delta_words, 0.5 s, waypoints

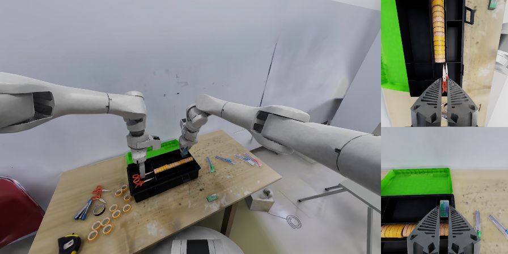R -40 545 663, -19 89 41, 91 0 41, 25. L -244 553 486, -9 100 -3, 43 1 -90, 15. Base. Camera 672, 0 50 87, 100 1 0

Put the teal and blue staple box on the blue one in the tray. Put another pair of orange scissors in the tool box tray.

R left 2 down 16 near 2 tipaway 0 close 4 L left 1 down 22 near 2 tipaway 0 close 4 B500500500
